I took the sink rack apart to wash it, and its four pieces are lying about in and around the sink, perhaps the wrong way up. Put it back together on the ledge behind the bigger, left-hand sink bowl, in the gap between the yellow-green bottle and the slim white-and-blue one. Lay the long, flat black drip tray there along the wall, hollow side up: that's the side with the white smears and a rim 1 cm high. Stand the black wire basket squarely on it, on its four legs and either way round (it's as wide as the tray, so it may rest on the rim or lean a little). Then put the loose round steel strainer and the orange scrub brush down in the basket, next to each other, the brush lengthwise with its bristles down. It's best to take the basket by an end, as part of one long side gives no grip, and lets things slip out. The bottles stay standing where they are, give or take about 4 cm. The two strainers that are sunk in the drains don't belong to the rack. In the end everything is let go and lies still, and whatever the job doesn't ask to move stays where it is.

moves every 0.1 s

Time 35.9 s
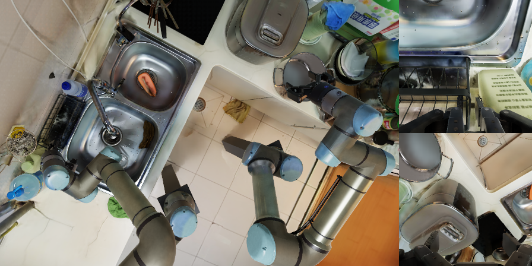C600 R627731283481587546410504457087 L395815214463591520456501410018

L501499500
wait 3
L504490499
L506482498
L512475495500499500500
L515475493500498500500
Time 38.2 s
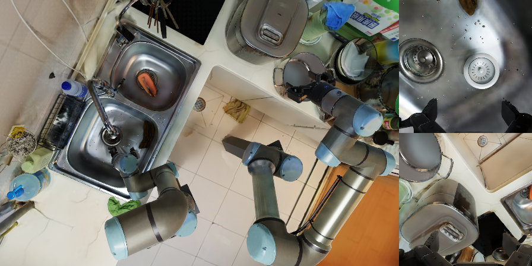C600 R627731283481587546410504457087 L458864191473595488542501409087

L530545484500489499500
L515535489500493499500
L506527492500496500500
L500514497
L500507498
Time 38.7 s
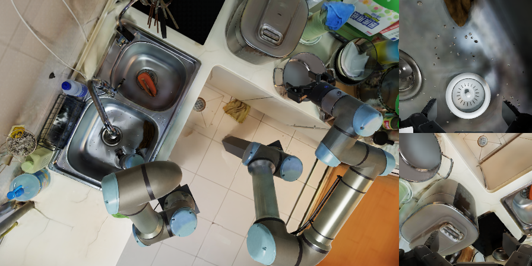C600 R627731283481587546410504457087 L464877187475596486550500413088

hold
hold
L498510499
L495520497500501499500
L493529495
L492530495
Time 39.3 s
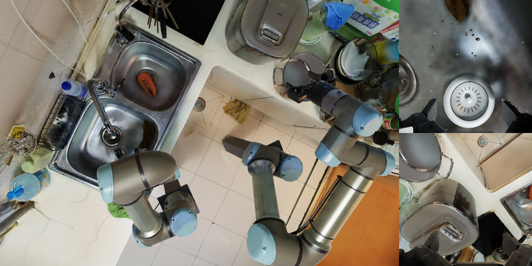C600 R627731283481587546410504457087 L462885186475596486549500413088

L494527496
L494522496
L497512497
L498505498
L501499500500500500478
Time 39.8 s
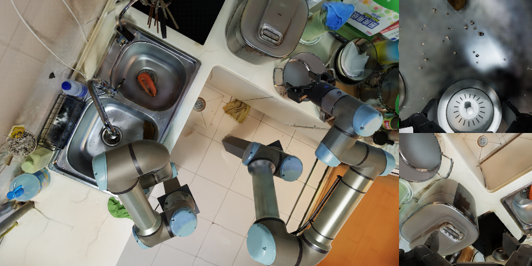C600 R627731283481587546410504457087 L460892185475596486549500413088

L501498501500500500478
L501498501500500500478
L501496500500500500486
L501492501500500500486
L501485500500500500486
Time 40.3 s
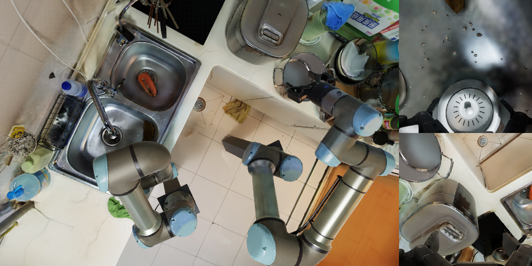C600 R627731283481587546410504457087 L461889185475596486549500413080

L500479501
L500477500
L500480500
L500485500
L500492500
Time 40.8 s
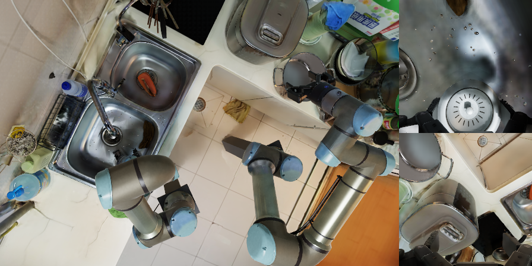C600 R627731283481587546410504457087 L461881185475596486549500413080

L500496500
hold
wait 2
L499490502
L498479504
L495464510502503501490
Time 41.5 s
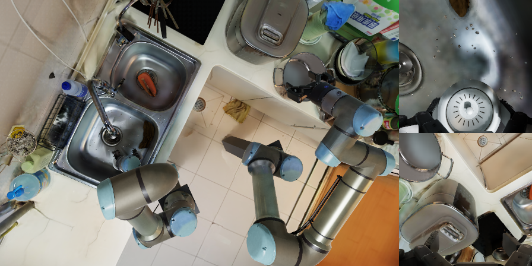C600 R627731283481587546410504457087 L460876186475596486548500413080

L492457513504506502490
L484449522508512503490
L479445528511515504490
L475442535513520506490
L475441537515522507490
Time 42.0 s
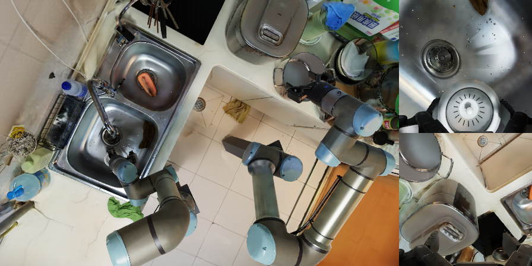C600 R627731283481587546410504457087 L452852198468595507527516405080

L474442539516524507490
L474442539516524507490
L473443540516525508490
L473443541516525509490
L473444541517526509490
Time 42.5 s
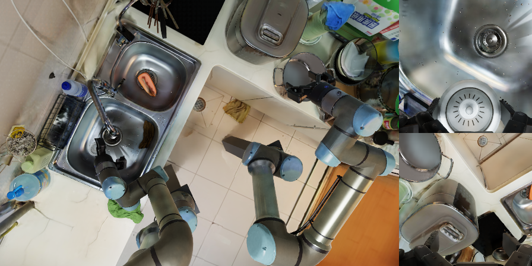C600 R627731283481587546410504457087 L440825216467584544486541410080

L473445542517526509490
L472446543517526509490
L472449544517526509490
L471456544515525509490
L471464544514524508490
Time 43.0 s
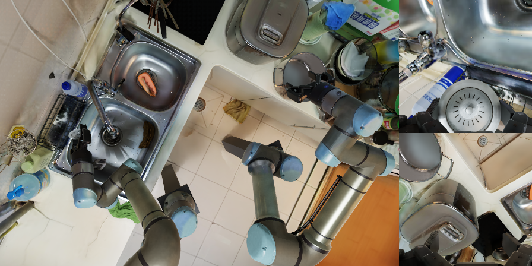C600 R627731283481587546410504457087 L427802236481564575446557438080

L471481545510520505490
L470493544508518503490
L473506540504512502490
L475512537503509501490
L484514527501504500490
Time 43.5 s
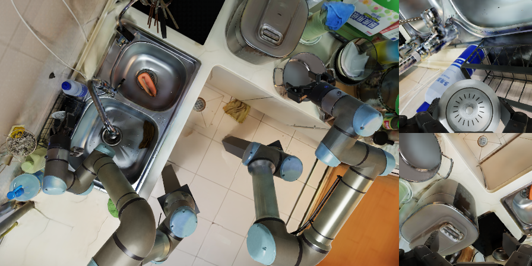C600 R627731283481587546410504457087 L414800255496555583432559457080

L489512520
L496506509
L498503504
hold
hold
L500506502
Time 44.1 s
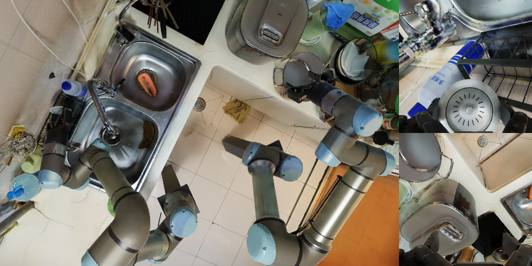C600 R627731283481587546410504457087 L412803258497555583431560458080

L500511503
L500517504
L499518504
L499520505
L499520505
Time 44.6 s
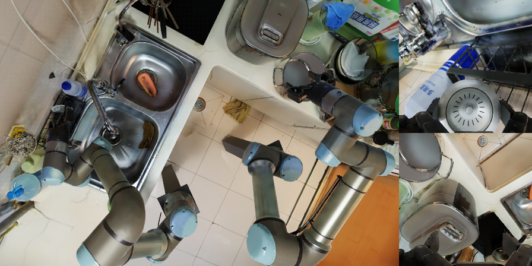C600 R627731283481587546410504457087 L412810260497555583431560458080

L500517504
L500514504
L500508502
L499504502
L499500500499500500514
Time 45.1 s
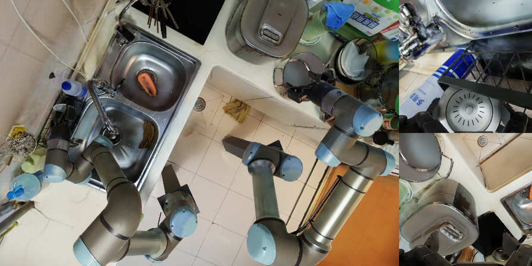C600 R627731283481587546410504457087 L412814261497555583431560458080

L499498500499500500508
L500498499499500500508
L500498500500500500505
hold
hold
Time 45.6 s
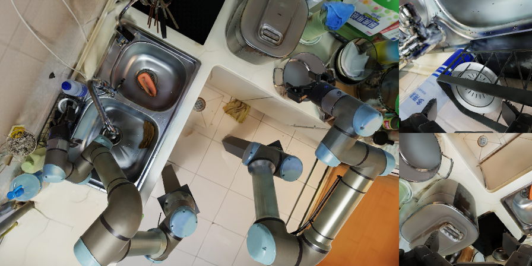C600 R627731283481587546410504457087 L412814260497556583432559457088

hold
L500490497
L500482494
L501468487502498500500
L503462482505496500500
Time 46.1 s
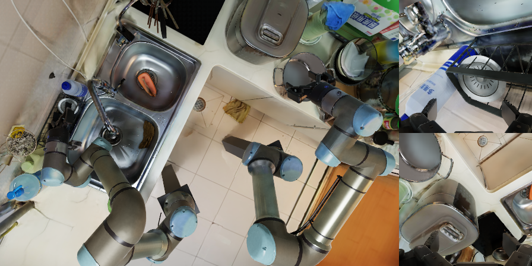C600 R627731283481587546410504457087 L412807258496555584432560457088

L510459474511489500500
L516463468516484500500
L521475466517479498500
L522485469516478496500
L524504475511476491500
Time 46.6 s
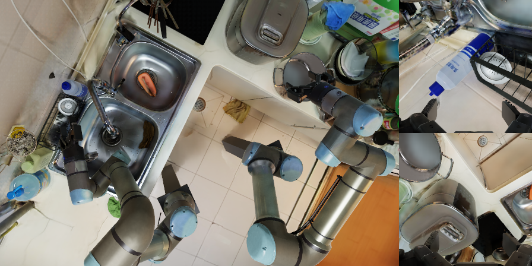C600 R627731283481587546410504457087 L420794244472535589447572455088

L525516478508476487500
L528537483504475480500
L530547485503474477500
L536557490502473475492
L539558493502472476492
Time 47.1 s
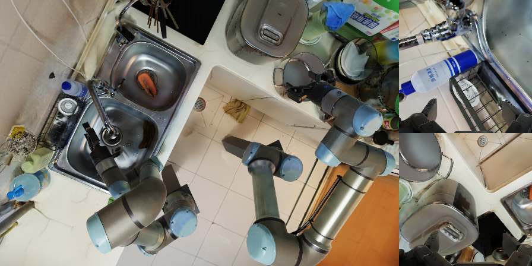C600 R627731283481587546410504457087 L434812237449542575493585448084

L542552498503473478486
L541544501504473480493
L540531506504475483489
L537524509503476485494
L533512512503479487490
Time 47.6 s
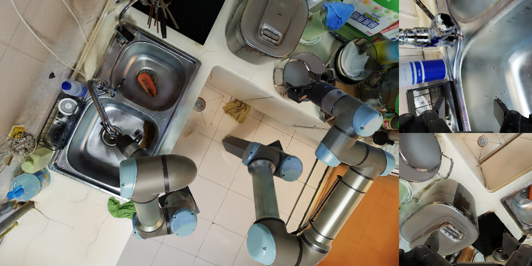C600 R627731283481587546410504457087 L452829239437555554538583459069

L531505514503480487494
L528497516502482488492
L526494517501484489495
L524492518501485490493
L523492519501484489500
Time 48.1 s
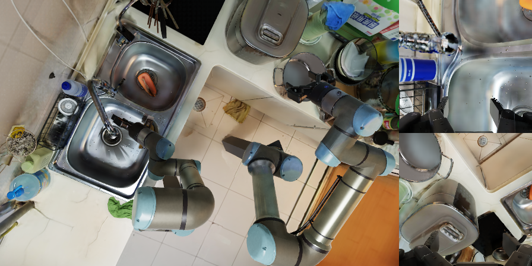C600 R627731283481587546410504457087 L465828246435566537562575475058

L525490523501482488492
L527490526501481487495
L532493533501478485489
L535497537500475483493
L538506544500471481486
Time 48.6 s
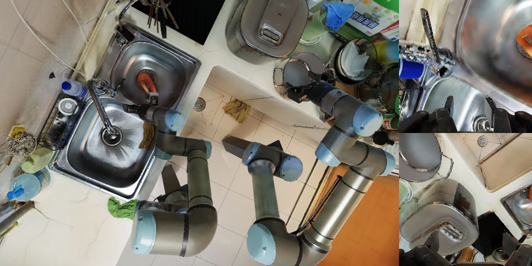C600 R627731283481587546410504457087 L479826261443581516582557502046

L540513547500470481492
L539525551499468480491
L538530551499468480500
L531537547499470482500
L527539542499474485500
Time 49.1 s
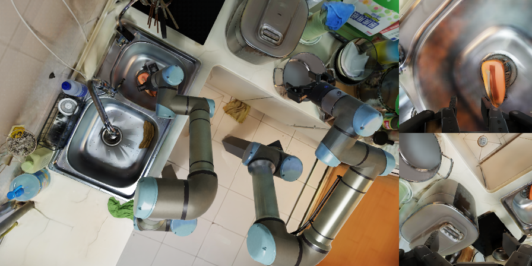C600 R627731283481587546410504457087 L495838284468595494584531544036

L516542530498481489500
L509541521499486492500
L501534508499493496500
L499526503500496498500
L498514499
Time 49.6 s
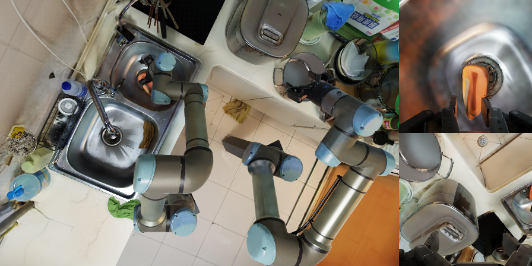C600 R627731283481587546410504457087 L498853291479597489579524557036

L499507500
hold
hold
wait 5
L498507499498500500500
L497514499495499500500
